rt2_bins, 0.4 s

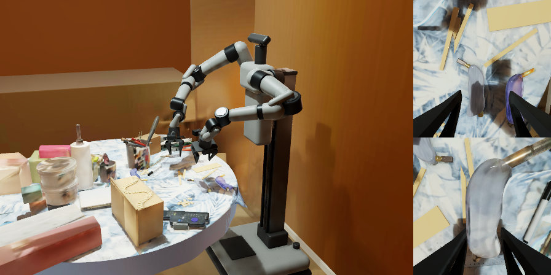R 449 38 83, 7 36 -93, 92 -37 -8, 43. L 371 221 120, -2 -35 -94, -100 -5 4, 60. Camera 908 1767 825, -32 -88 -34, -94 34 0

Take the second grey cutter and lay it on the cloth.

0 114 124 146 181 112 140 255 125 102 152 84 126 128 79
